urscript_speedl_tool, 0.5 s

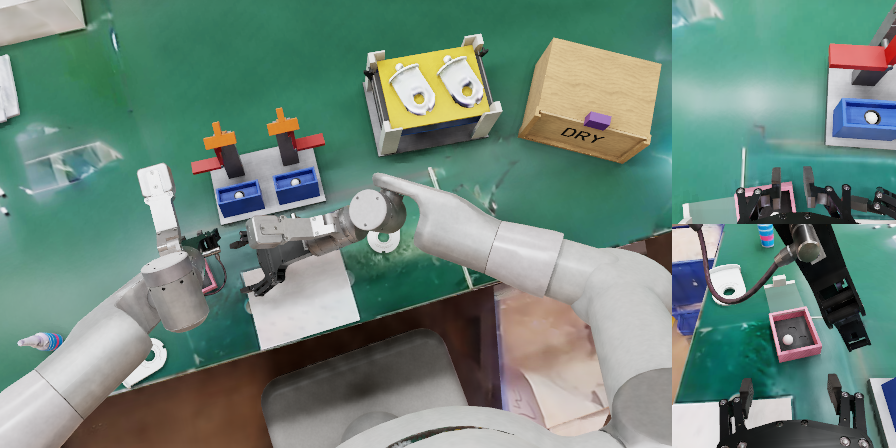R -151 979 165, -84 49 -23, -27 0 96, 70. L -235 959 204, -16 88 44, 94 1 33, 21. Camera 1036, 0 97 23, 100 0 0

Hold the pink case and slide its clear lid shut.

speedl(in_tool([0.007, 0.029, 0.071, 0.26, -0.06, -0.12]), a=5) # right
rq_move(0) # right
speedl(in_tool([-0.064, -0.099, -0.021, 0.04, 0.11, -0.08]), a=5) # left
rq_move(176) # left
